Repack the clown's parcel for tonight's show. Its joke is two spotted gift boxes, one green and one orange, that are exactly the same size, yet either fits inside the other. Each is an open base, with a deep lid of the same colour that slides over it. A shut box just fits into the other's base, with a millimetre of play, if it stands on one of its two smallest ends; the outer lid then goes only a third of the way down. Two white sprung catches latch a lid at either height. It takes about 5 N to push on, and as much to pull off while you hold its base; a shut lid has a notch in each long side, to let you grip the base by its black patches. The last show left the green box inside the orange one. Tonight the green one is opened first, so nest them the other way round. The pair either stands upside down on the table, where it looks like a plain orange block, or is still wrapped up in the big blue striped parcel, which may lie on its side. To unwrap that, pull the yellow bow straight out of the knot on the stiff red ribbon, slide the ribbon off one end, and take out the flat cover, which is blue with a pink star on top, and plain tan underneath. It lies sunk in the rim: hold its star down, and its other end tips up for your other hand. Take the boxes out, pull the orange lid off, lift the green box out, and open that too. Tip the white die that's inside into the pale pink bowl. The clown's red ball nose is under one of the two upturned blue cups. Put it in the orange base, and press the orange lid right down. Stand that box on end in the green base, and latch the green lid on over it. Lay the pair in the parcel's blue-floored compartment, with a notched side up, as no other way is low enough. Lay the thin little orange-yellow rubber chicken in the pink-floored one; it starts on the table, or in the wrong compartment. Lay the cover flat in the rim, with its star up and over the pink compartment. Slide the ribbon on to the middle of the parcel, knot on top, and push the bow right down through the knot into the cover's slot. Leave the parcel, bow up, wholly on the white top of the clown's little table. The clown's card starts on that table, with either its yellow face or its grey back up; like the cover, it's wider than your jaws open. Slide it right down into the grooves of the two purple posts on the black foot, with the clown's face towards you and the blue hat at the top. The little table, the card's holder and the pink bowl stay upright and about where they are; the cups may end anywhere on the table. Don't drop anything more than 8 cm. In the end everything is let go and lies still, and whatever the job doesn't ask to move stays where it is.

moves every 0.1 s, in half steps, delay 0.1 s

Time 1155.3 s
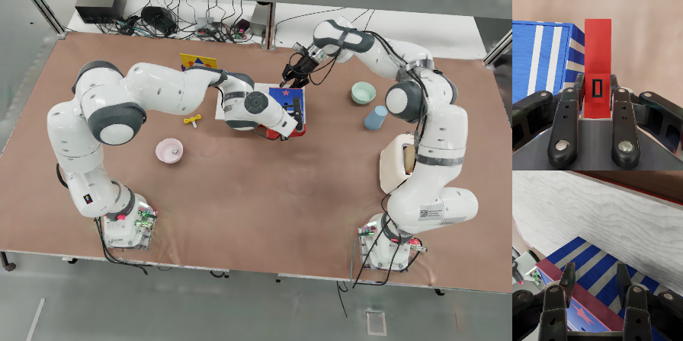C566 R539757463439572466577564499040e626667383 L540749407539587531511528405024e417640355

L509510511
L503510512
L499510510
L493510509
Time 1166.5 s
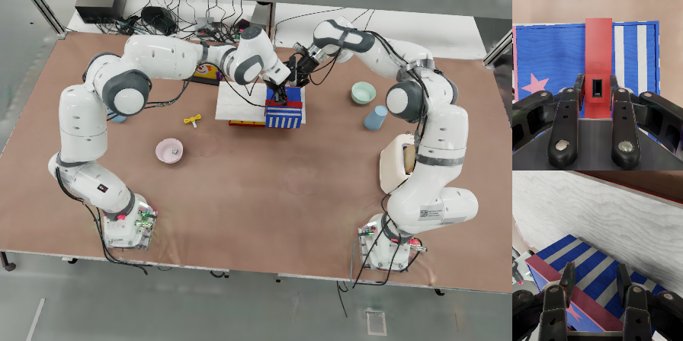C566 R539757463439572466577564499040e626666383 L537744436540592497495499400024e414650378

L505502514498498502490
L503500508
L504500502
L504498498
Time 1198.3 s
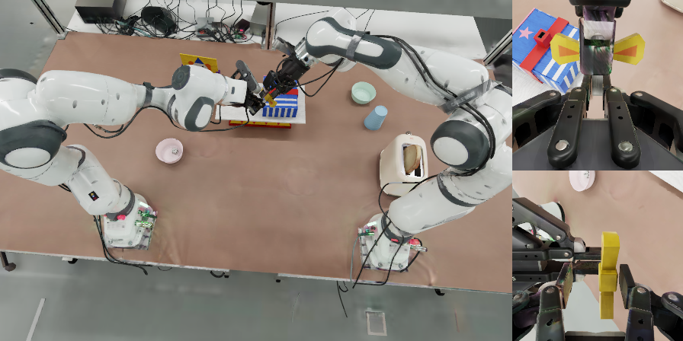C566 R514706411439574473565567535045e624629334 L512713409563572531544500410011e384625334

R502502506
R500500506
R500500506
R500500506
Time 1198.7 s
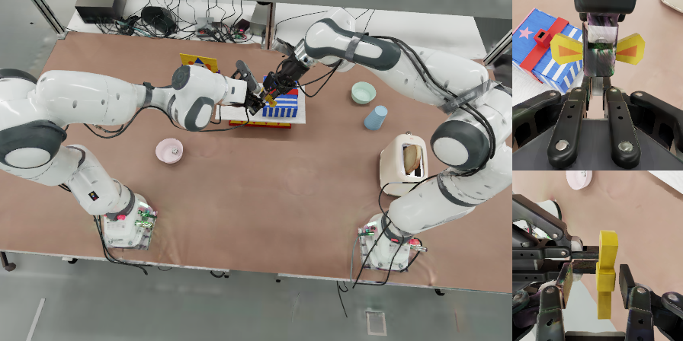C566 R515706410440575473566566536045e624629334 L512713409563572531544500410011e384625334

R500500506
R498498506
R498498506
R498498506
R498498504
R498498504
R498498504
R498498504
R496500504
R496500502
R496500502
R496500502
R496500502
R496500502
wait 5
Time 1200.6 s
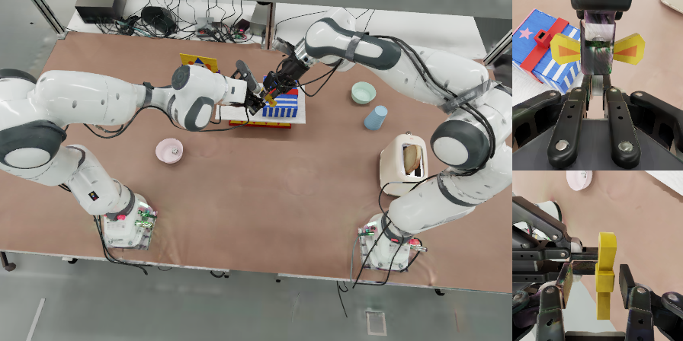C566 R515706411440575473566566536045e624629334 L512713409563571531544500410011e384625334

hold
hold
hold
hold
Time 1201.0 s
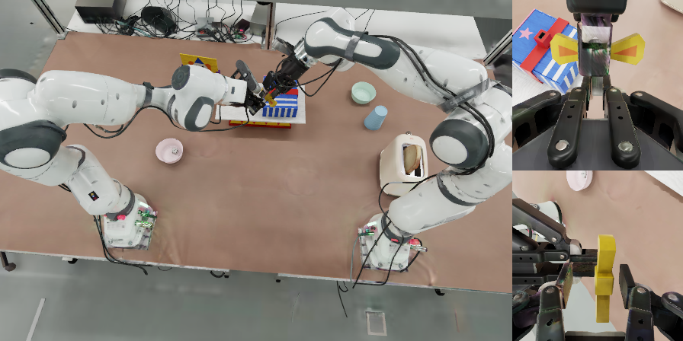C566 R514706411440575473566566536045e624629335 L512713409563572531544500410011e384625334

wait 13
R502500500500500500460
R502500500500500500460
R502500500500500500460
R502498498500500500472
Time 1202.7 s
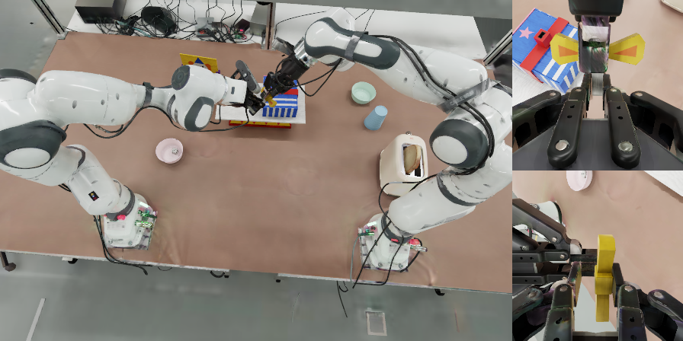C566 R515707412440575473566566537023e624629335 L512713409563571531544500410011e383625334

R496496494498502502484
R496496494498502502484
R496496494498502502484
R496496494
R496496494
R496496494
R496496494
R496496496
R496496496
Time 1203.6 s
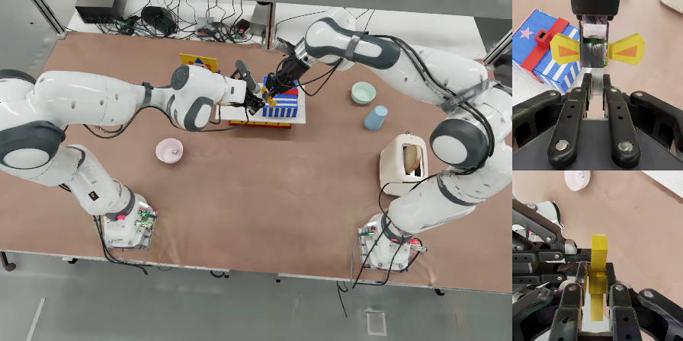C566 R515707412440575473566566536016e624629335 L512712409563571531544500410011e383625333

R496496496
R496496496
R496496496
R496496496
R496496496
R496496496
R496496496
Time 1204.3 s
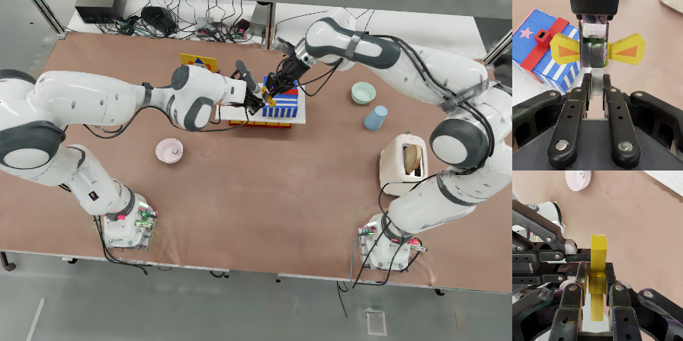C566 R515707412440575473566566535016e624629335 L512712409563571531544500410011e383625333

R496496496
R496496496 L502500500500500500534
R496496496 L502500500500500500534
R496496496 L502500500500500500534
L502500502500500498524
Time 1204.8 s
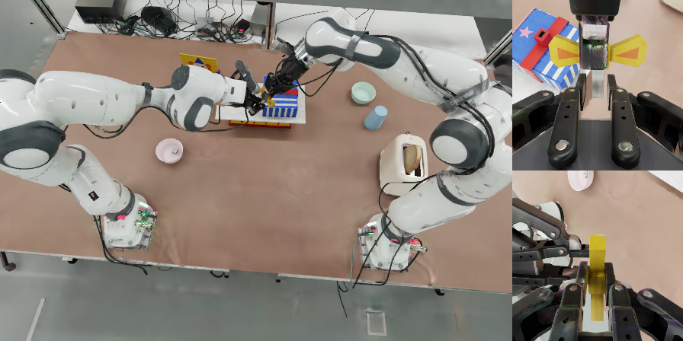C566 R514706411439574472566567534016e624629335 L512713409563572531544500410027e383625333

R509502507 L502498502500500498512
R509504509
R511506507
R511506507 L502498504
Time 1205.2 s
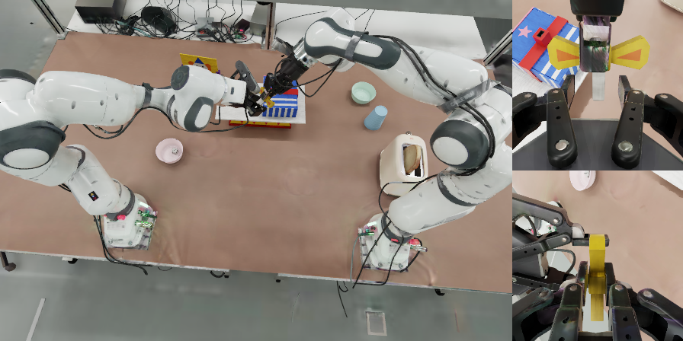C566 R513706410439574472565567535016e624629334 L512713408563572530544499410045e383625333

R511506507 L502498504
R511506507 L502498504
R511506507 L502498502
R509506507 L502498502
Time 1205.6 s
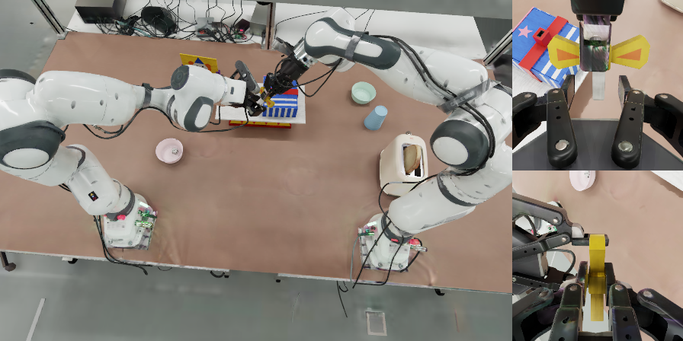C566 R514706410439574472565567535016e624629334 L512713409563572530544499410045e383625333

R508506505 L502498502
R506506502 L502498504
R519494511506494496490 L483476493
R532482522510490495490 L465456485
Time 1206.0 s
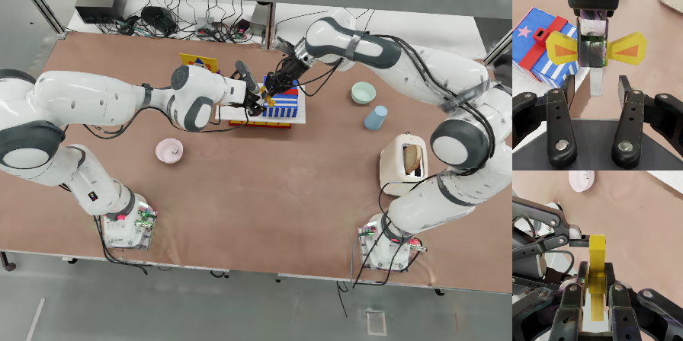C566 R514706411439574473566567535016e624629334 L512713409563572530544499410045e383625333

R532482520510490495490 L465456485
R530492532517480489490 L446442476
R529508544525472484490 L432434471
R521512537519474487490 L440448474
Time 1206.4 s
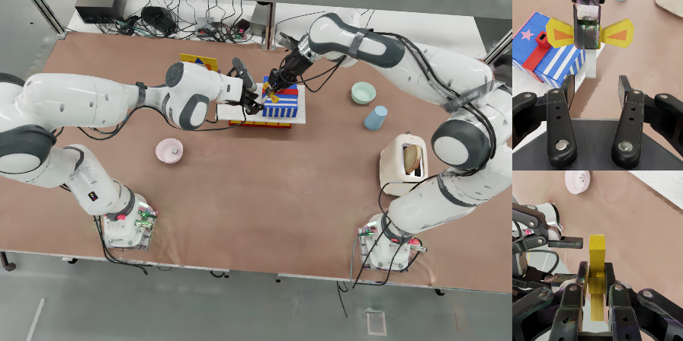C566 R518704414441577476566563541016e625629334 L509708407564571530543499410045e378625330

R515520545521470486490 L432442473
R514530555523464482490 L428440473
R510528549517470487490 L441454482
R506530554517468485490 L453470490500494502500
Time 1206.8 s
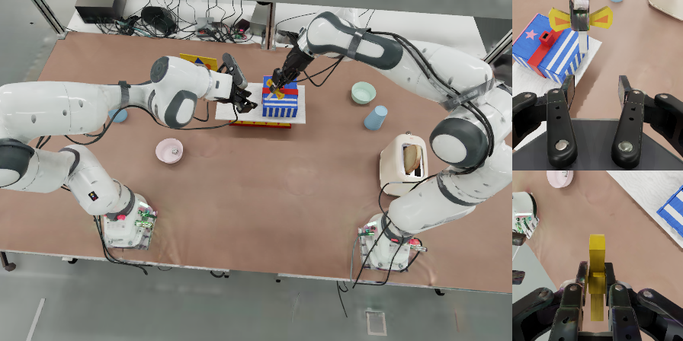C566 R522705419450584480564552557016e624630336 L503699403564571529542499409045e369626323

R507534560521464482490 L466486497500494502500
R509536566524458478490 L476498502500494502500
R509536569524454476490 L482500505500494502500
R510536573524452476490 L484498505500494502500
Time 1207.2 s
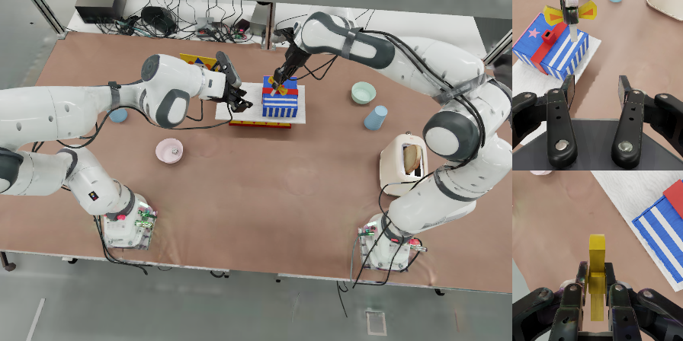C566 R525708426460590483558538572016e623632341 L500697401565571529542499409045e365627319

R510538577522452476490 L486496505500494502500
R512538579520452474490 L486494505500494502500
R514540579520452472490 L486494505500494502500
R514538579518452473490 L486494505500494502500
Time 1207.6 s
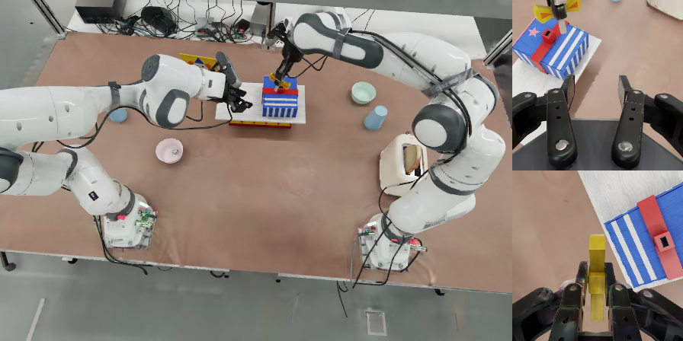C566 R528712435475596489543522587016e619636348 L499697401564571529542499409045e365627319

R514538579516452471490 L486494505500494502500
R514540579514452471490 L486494505502494502500
R516542581514452471490 L488494505
R509534564508466477490 L490494501
